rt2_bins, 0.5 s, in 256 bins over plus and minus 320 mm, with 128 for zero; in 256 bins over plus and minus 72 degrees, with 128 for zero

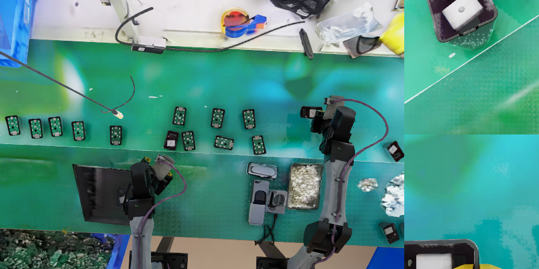R 555 -307 124, 56 1 -83, -7 -100 -5, 3. L 348 242 94, 50 -13 -85, -51 -84 -17, 63. Camera 374 98 1489, 7 0 -100, 5 -100 1

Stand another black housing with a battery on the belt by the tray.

0 136 125 107 128 129 128 255 135 123 119 110 118 150 86
